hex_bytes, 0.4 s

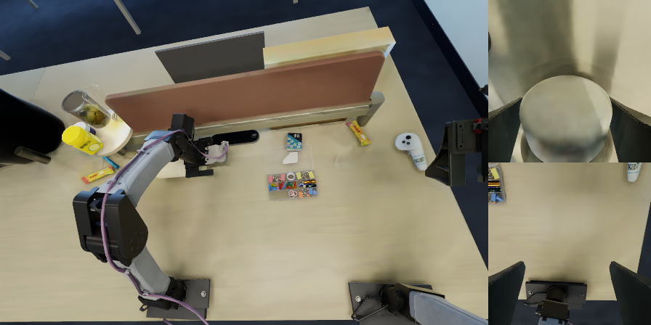R 337 400 126, -3 89 46, 100 2 4, 87. L -275 677 282, 19 97 14, 4 13 -99, 85. Camera 715, -14 92 37, 99 15 0

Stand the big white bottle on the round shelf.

80080080080080080001880A7E67C681180D80957D
